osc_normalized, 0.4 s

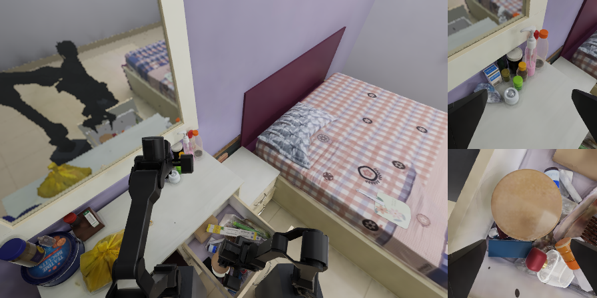R 89 12 -81, 10 31 -95, 94 -34 -1, 85. L 358 233 289, 77 1 -64, 1 -100 0, 86. Camera -97 46 885, 64 -1 -77, -2 -100 0

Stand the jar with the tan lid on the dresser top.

[0.006, -0.001, -0.007, -0.002, 0.004, -0.007, -1.00, 0.000, 0.000, 0.000, 0.000, 0.000, 0.000, -1.00]
